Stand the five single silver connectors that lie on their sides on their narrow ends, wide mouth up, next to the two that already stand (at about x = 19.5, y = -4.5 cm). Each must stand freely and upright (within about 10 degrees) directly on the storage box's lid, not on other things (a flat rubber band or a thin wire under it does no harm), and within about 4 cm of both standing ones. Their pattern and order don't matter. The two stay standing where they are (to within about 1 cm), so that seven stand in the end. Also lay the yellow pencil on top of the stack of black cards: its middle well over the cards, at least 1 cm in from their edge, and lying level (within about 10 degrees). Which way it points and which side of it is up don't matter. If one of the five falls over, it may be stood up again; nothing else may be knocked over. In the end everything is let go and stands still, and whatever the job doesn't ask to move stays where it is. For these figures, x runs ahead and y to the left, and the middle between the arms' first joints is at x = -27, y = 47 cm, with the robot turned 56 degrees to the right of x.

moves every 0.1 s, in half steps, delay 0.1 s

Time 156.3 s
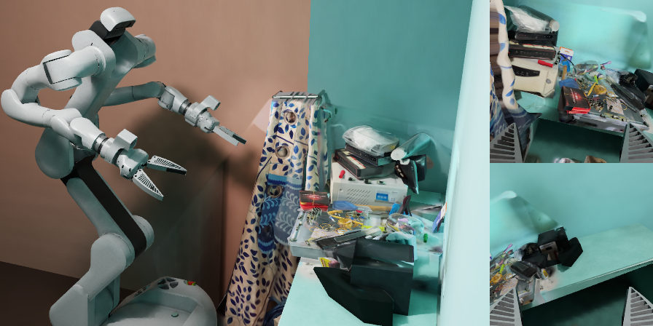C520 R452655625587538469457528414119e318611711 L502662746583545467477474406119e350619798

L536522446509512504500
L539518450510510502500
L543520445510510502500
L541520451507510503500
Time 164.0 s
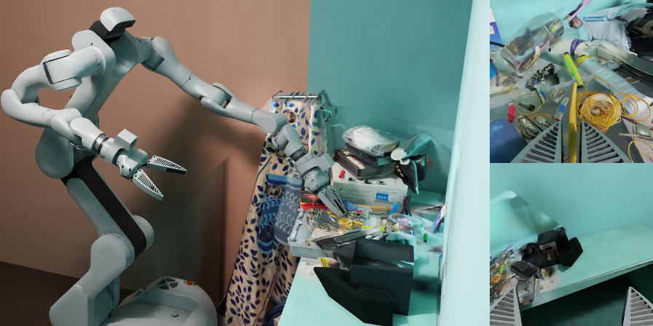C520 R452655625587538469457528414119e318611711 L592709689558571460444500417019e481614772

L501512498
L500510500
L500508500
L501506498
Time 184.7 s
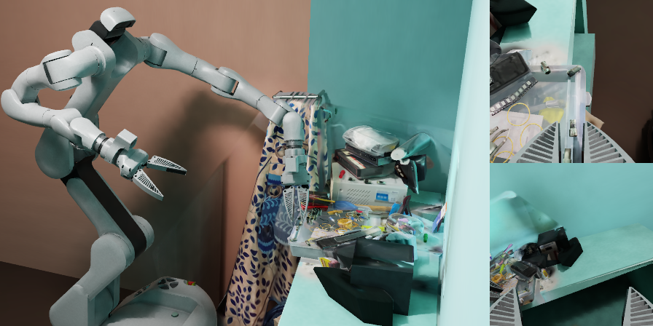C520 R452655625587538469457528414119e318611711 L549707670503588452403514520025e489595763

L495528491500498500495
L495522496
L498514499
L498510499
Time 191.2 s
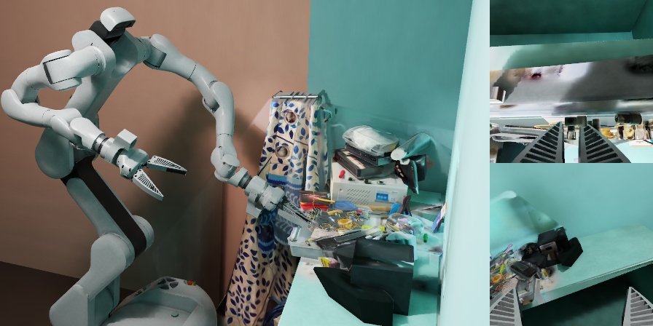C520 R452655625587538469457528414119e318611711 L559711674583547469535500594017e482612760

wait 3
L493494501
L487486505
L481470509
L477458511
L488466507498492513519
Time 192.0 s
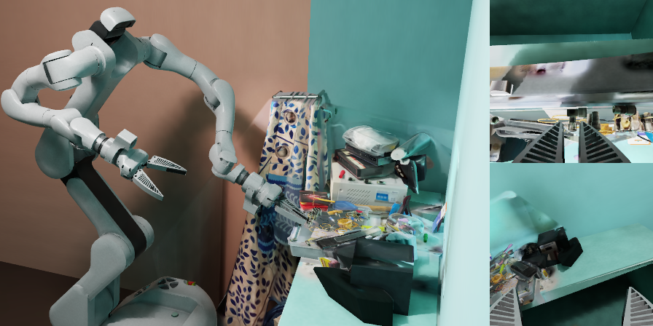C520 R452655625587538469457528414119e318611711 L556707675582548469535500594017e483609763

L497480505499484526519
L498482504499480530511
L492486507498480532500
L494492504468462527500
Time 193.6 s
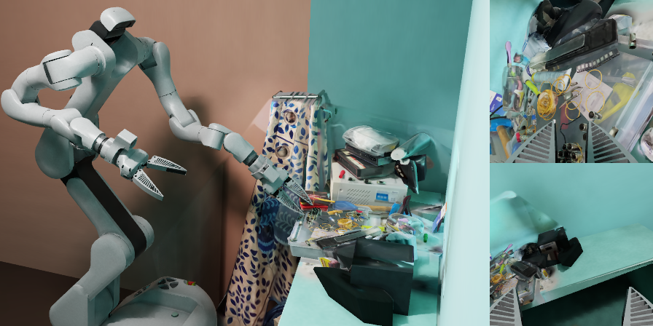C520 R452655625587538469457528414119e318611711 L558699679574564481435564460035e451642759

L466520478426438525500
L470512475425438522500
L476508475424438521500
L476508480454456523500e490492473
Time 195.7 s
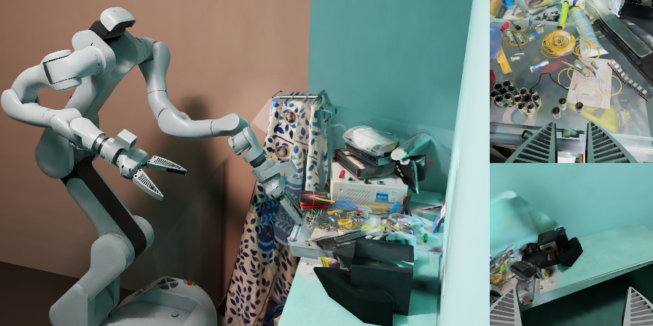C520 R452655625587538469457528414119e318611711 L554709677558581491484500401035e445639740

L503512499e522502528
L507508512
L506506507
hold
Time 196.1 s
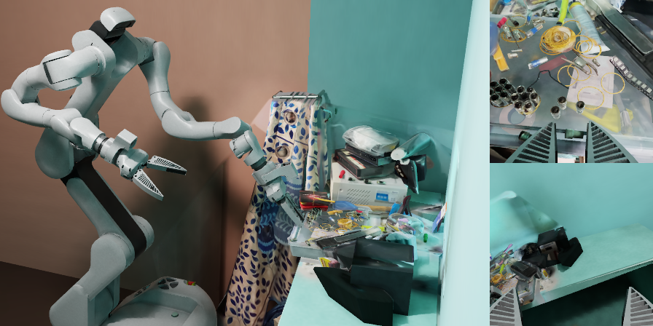C520 R452655625587538469457528414119e318611711 L554711677558581491484500401035e447639743

L501500498501502498495
L499500497500502500495e508500511
L498500499500502500495e506500510
L504500506501500498495
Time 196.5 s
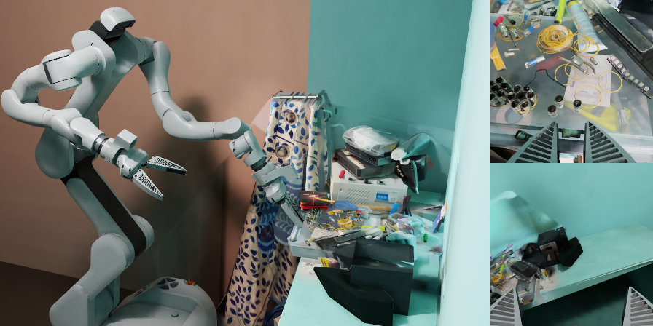C520 R452655625587538469457528414119e318611711 L554712677558581490484500401030e448639744

L502500501501500498495
L498502499500500500495
L498502499500500500495
L498502499500500500495
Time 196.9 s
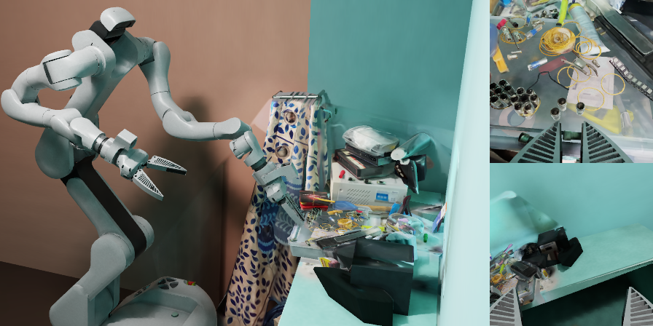C520 R452655625587538469457528414119e318611711 L554711677558581491484500401021e448639744

L498502499500500500495
L497502501500500500495
L498500499500500500495
L500492500499500502508
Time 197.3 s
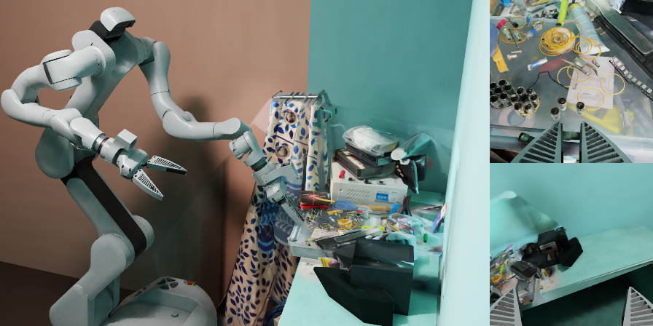C520 R452655625587538469457528414119e318611711 L554711677559581491484500401020e448639744

L500482500
L500482491500490500500
L498486481500480500500
L497490479500484500500
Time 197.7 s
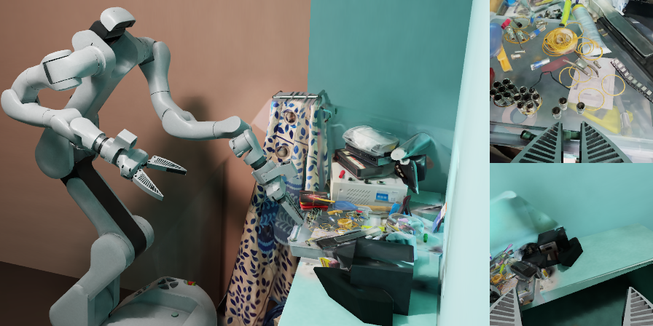C520 R452655625587538469457528414119e318611711 L553710677558581494489501401020e448639742

L500494482499486497500e509486485
L503500493499486497500e511488490
L504504495500488500500
L503502493500488500500
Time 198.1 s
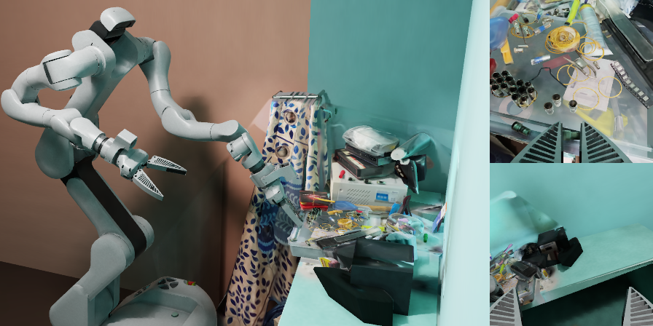C520 R452655625587538469457528414119e318611711 L552710674558581499499500400020e449636738

L503498493501492498500
L504500497
L506502501
L506500501501498498514
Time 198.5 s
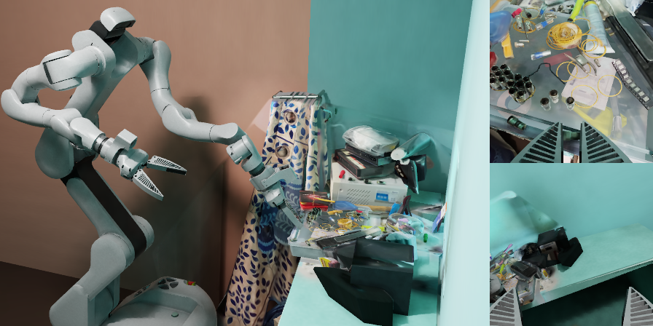C520 R452655625587538469457528414119e318611711 L552711673558581502503500400020e450634736

L504500502500500500510
L504498500498500499506e507500508
hold
L503498504
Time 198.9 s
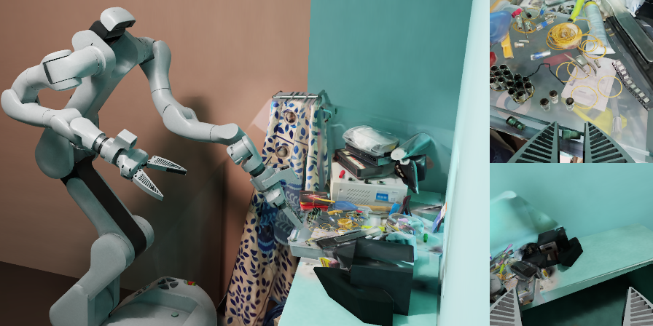C520 R452655625587538469457528414119e318611711 L552712673558581502503500400029e450634736

L503498504
hold
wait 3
L502484501
L502470501
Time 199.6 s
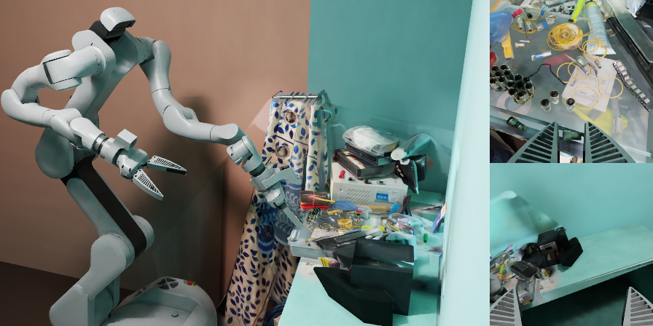C520 R452655625587538469457528414119e318611711 L553711673559581502504500400029e450634737

L499478497502516501500
L495494497502532501500
L496500503502538501500
L497502507502538501500
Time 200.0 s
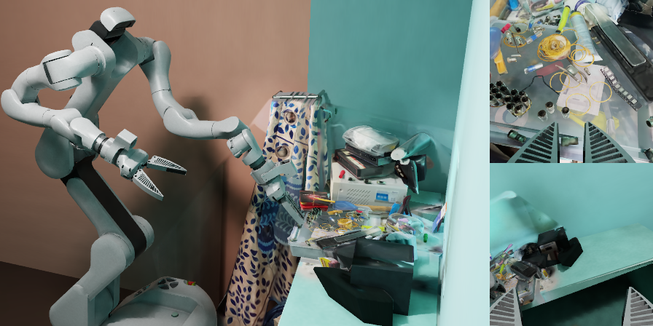C520 R452655625587538469457528414119e318611711 L553707672559581494489501401029e451636741

L499500506503538499500
L498500508503538499500
L499500511503538499500
L502498510503538499500
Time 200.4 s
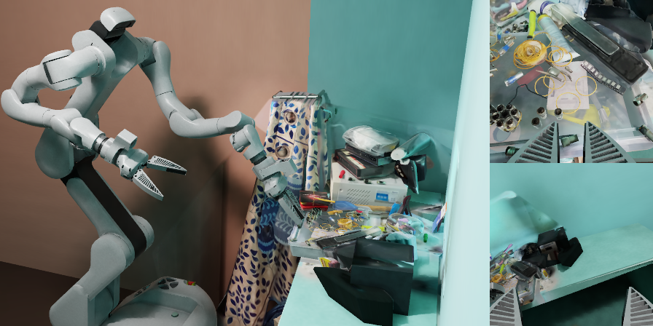C520 R452655625587538469457528414119e318611711 L552706671555580477459501409029e457637754

L504494511504538497500
L506492512504538497500e563460578
L507494514503538499500e565446577
L520490523504536497500
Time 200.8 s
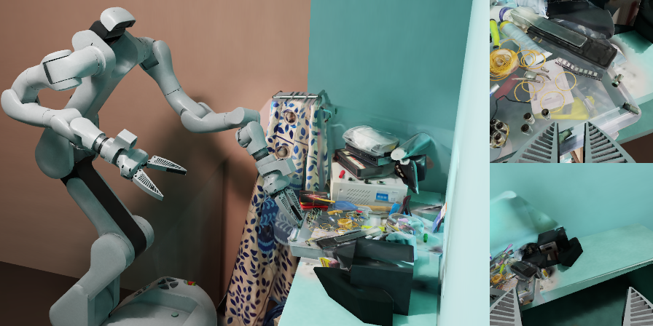C520 R452655625587538469457528414119e318611711 L550707671546581463435502424029e466631768

L518488517504536497500
L515488516502536496500
L519488520503534495500
L518490517503536495500
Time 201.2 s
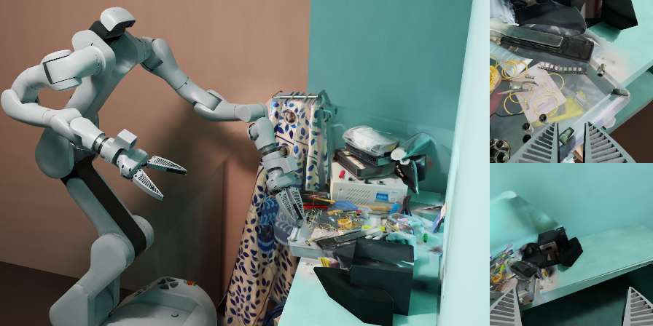C520 R452655625587538469457528414119e318611711 L550706672536581454418503443029e475621777

L517490515502536496500
L519488516502536496500
L518488513502536496500
L517488510502536496500
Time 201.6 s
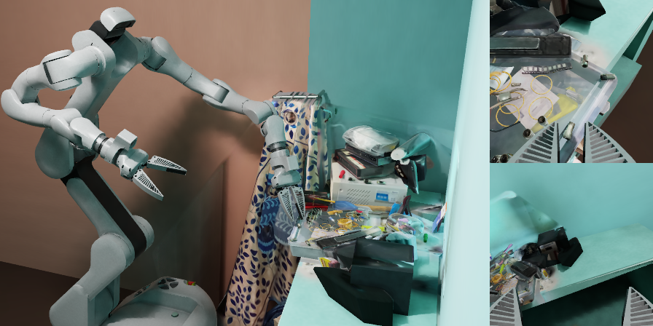C520 R452655625587538469457528414119e318611711 L550706674521581446405505471029e483609780

L514490507502536496500
L514490504501536498500
L511492501501536498500
L508492497499538497500
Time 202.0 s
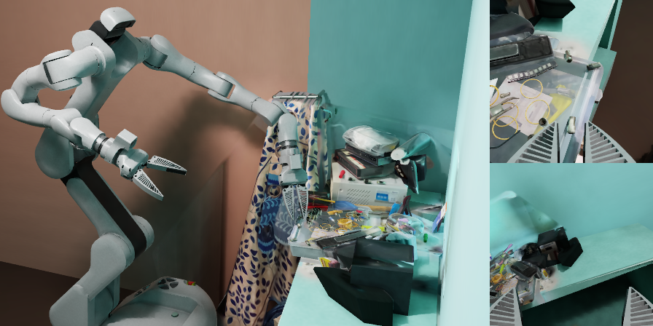C520 R452655625587538469457528414119e318611711 L551707676508582444400506494029e486602777

L504492495499522497500
L505492494499506497500
hold
hold
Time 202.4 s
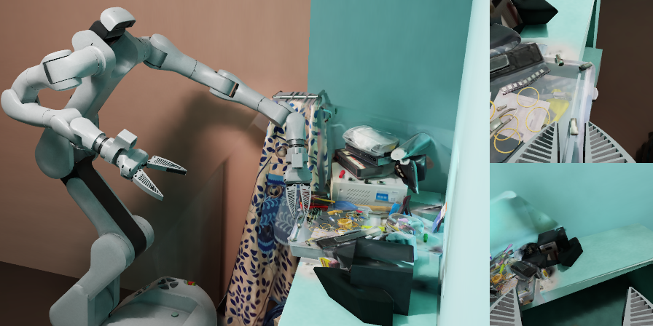C520 R452655625587538469457528414119e318611711 L552706675502582443400507507029e488599771

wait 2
L498514490500498500495
L495528482500496500495
L492530485500496500495
L492526494
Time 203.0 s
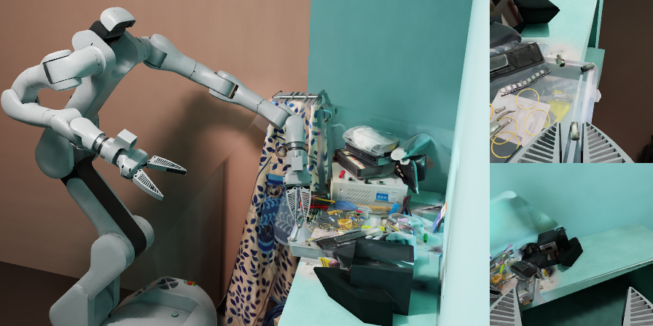C520 R452655625587538469457528414119e318611711 L552708673503582443400508505024e488600769

L496518500
L497512501
L497510501
L497510501
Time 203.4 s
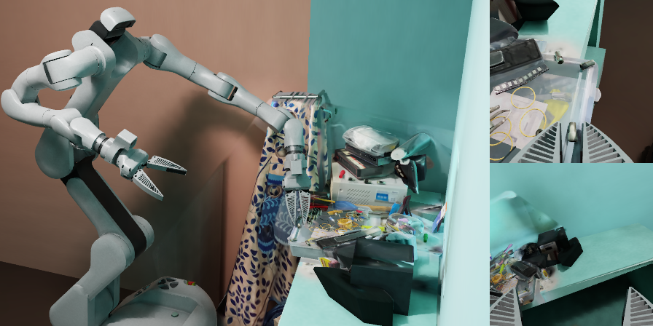C520 R452655625587538469457528414119e318611711 L551711673504582443400508504023e487601767

L497506501501500503495
L497504501501500503495
L498502499500500500495
L500502500501500498495
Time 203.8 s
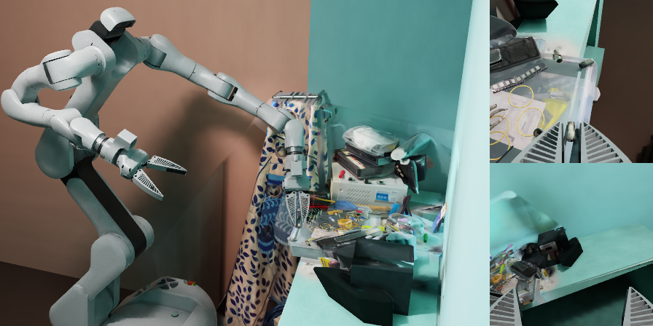C520 R452655625587538469457528414119e318611711 L551711672503582443400507504018e487601766

L499504502500500500495
L498504504500500500495
L496502500500500500495
L498502499500500500495
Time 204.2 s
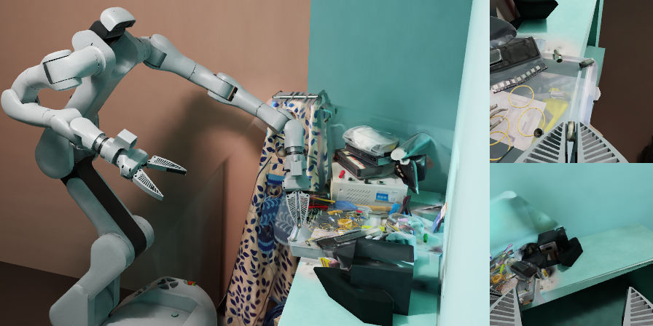C520 R452655625587538469457528414119e318611711 L551712672503582443400507505009e487601766

L500500500500500500495
L500500500500500500495
L500500500500500500495
L500488500500500500508
L500476500
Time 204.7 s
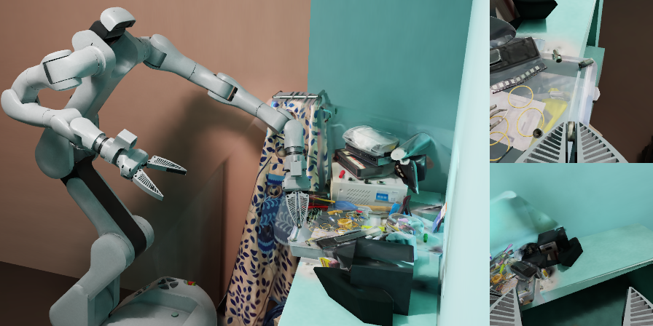C520 R452655625587538469457528414119e318611711 L551712673503582443400507505009e487601767

L506460501500514491500
L512448499500526482500
L512460497509518471500
L508478497516504466500
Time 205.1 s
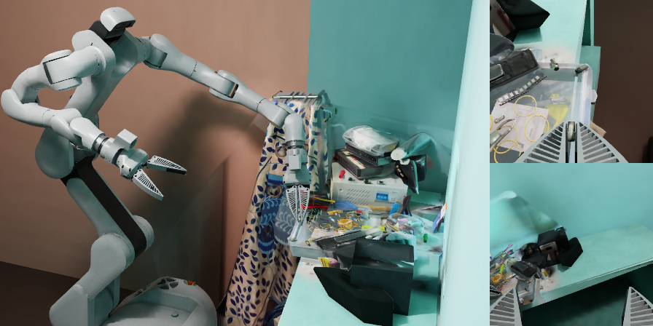C520 R452655625587538469457528414119e318611711 L552705673505583444402515515009e488599770

L503488499519500465500
L499494502520500467500
L498494499519528465500
L497494496517558464500
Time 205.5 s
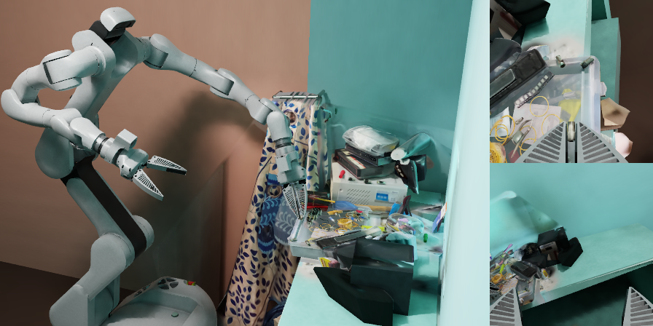C520 R452655625587538469457528414119e318611711 L553704673524586455410537523009e488598776

L504486495517568464500e505480509
L507486499517568464500e505480503
L498496499519568465500
L503492499519568465500
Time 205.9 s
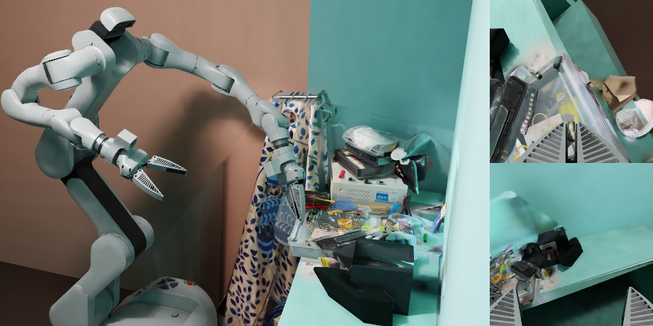C520 R452655625587538469457528414119e318611711 L552704673525586455443550565009e489595777

L508486493520540467500
L508486488522510468500
L499492484522500468500
L498498486522500468500
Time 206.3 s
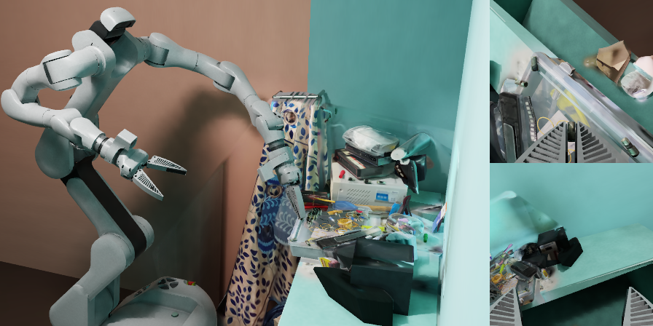C520 R452655625587538469457528414119e318611711 L554704673536586464472547584009e490592773

L497500488523500469500
L497500488525500470500e492524441
L497498488524500472500e489524430
L490510493525500474500
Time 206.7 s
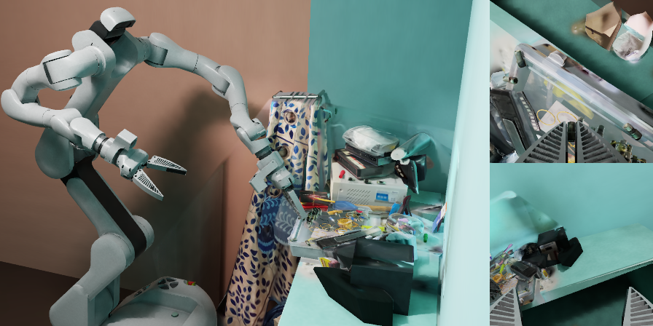C520 R452655625587538469457528414119e318611711 L555704673555581480481536591009e489595762

L494506490528498473500
L497502488528498473500
L496500485527498475500
L494504488529498476500
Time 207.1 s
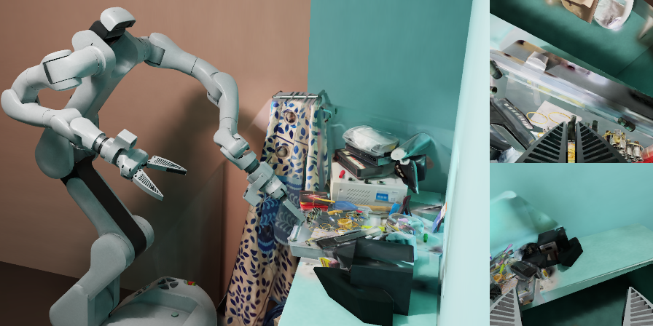C520 R452655625587538469457528414119e318611711 L555706673570571497485519597009e483600744

L493506488531496477500
L492506489531496477500e397530381
L488504488519498489500e430516427
L488496479
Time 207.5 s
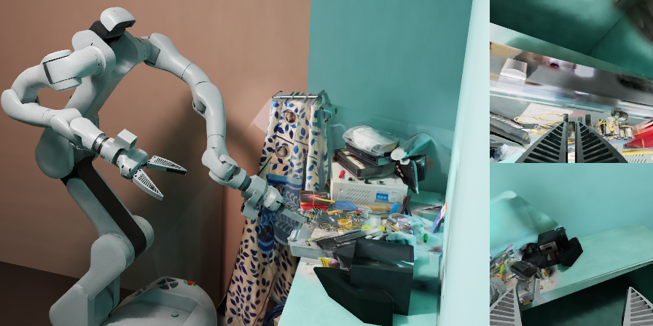C520 R452655625587538469457528414119e318611711 L555707674581557513484500599009e469605725

L494502495
L497504501
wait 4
L502506501
L504510500
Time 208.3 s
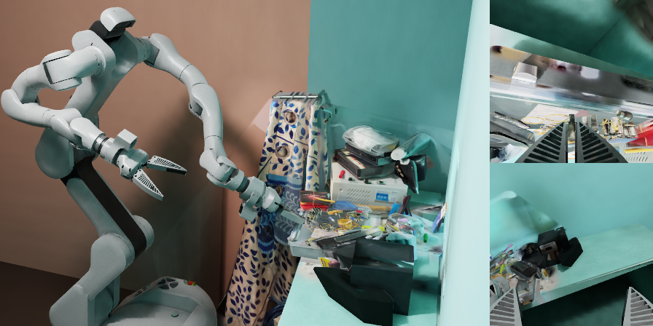C520 R452655625587538469457528414119e318611711 L554707672581557514483499599009e466605722

L505512498
L503512499
L500512500
L498512499
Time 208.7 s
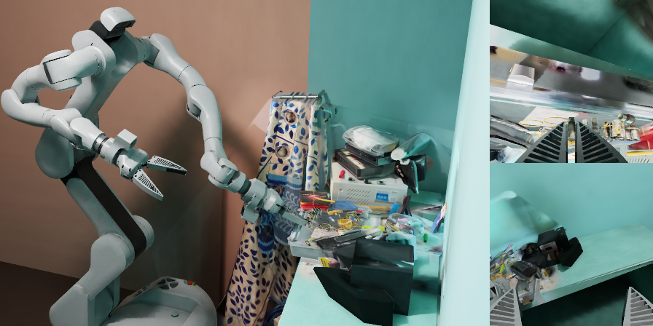C520 R452655625587538469457528414119e318611711 L556709672581557514484499599009e464607721

L498512499
L498510499
L496508498
L496506498500500500514
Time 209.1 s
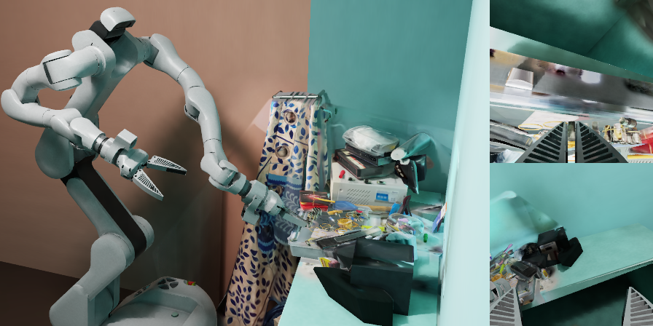C520 R452655625587538469457528414119e318611711 L556710672581557514484499599009e462608720

L496504500500500500508
L496504498
hold
hold
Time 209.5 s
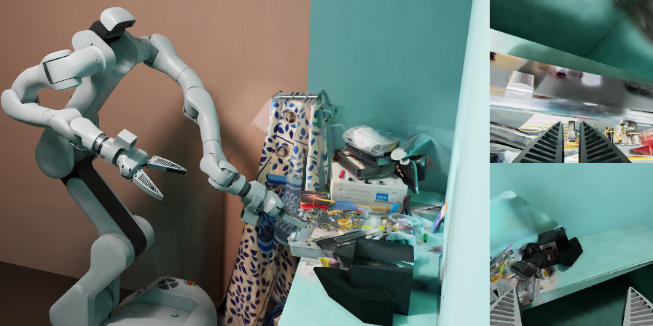C520 R452655625587538469457528414119e318611711 L556710672581557514484499599018e462608720

hold
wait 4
L493494501e519492511
L487486500e526488515
L484466497
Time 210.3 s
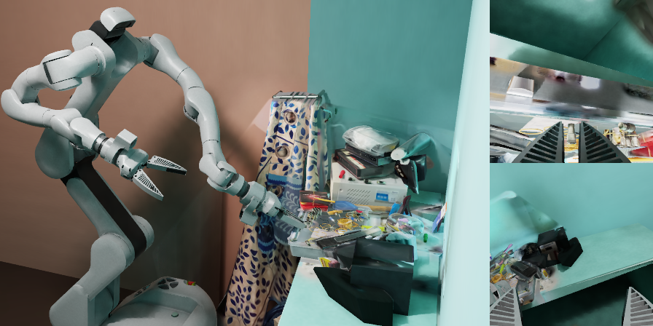C520 R452655625587538469457528414119e318611711 L553711672581558514484499599017e464607722

L483450494
L498454510484506506519
L510466527470512512519
L522472557464510516511e610432642
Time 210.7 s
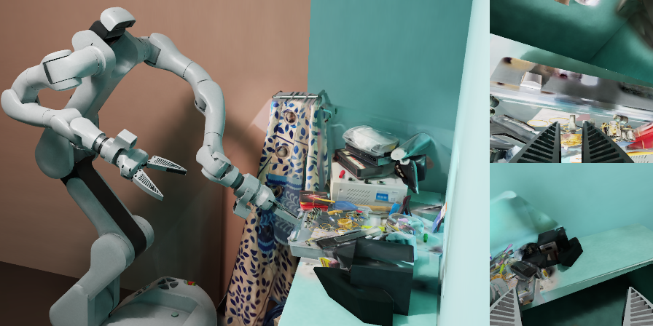C520 R452655625587538469457528414119e318611711 L549706672579561507487504599029e473602730

L525478565465508517500e579438641
L525478545479502508500
L516484523458466505500
L505490503430436507500
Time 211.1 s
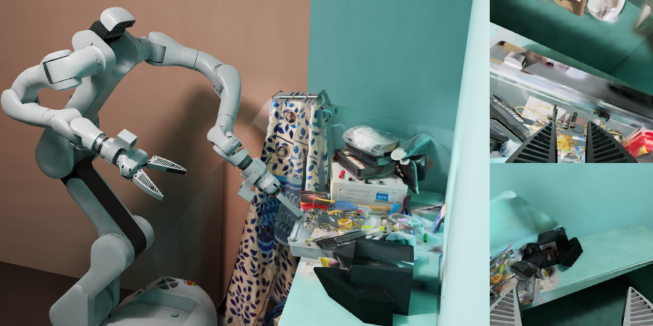C520 R452655625587538469457528414119e318611711 L552702680573568491487526596035e487595752

L494510508420424511500
L490522517421424513500
L487524518422424514500
L481528517422424514500
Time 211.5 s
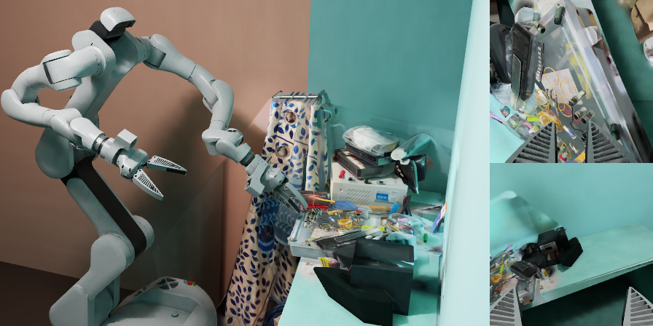C520 R452655625587538469457528414119e318611711 L555699679574566490445569548035e480612757

L473534514422424516500e379646503
L465542512421424518500
L462544506418424519500e329618450
L458542496416424518500e323588425
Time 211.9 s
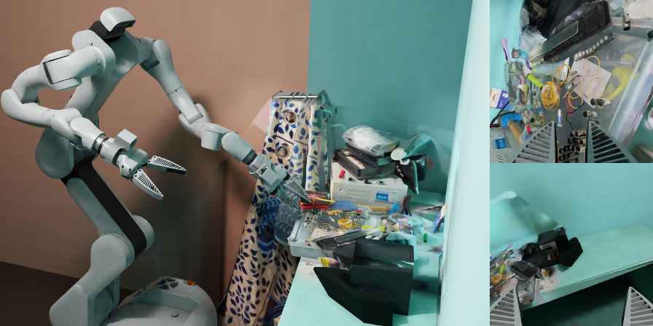C520 R452655625587538469457528414119e318611711 L557697682575566491435570471035e460635756

L459536488415424517500e332550410
L461526475415428517500
L476510491441462517500
L487502509469494514500
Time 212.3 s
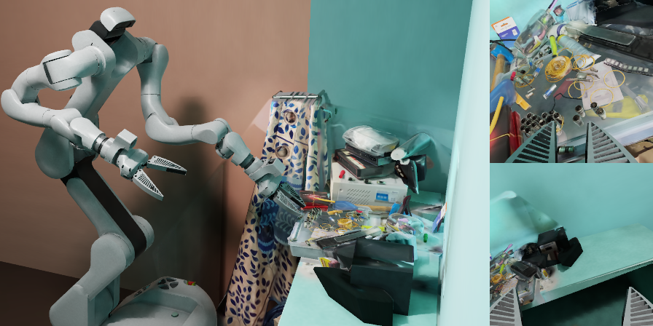C520 R452655625587538469457528414119e318611711 L553703683572569490460530413035e433645744

L502502534481504511500e520518560
L503504535487502509500e526514561
L509506537492502507500
L510504527492502507500
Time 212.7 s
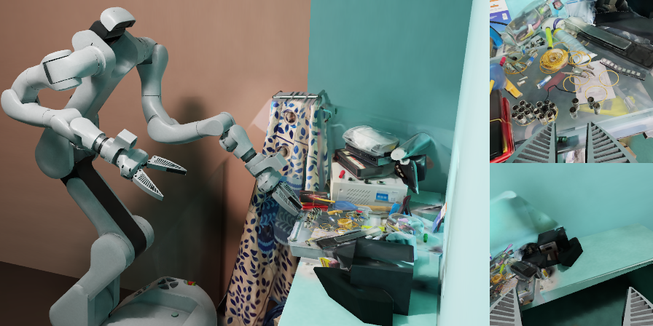C520 R452655625587538469457528414119e318611711 L552704686566572479457513411035e433648751

L507504519492502507500
L505502513491502505500
L507502514491502505500
L504506515493502506500
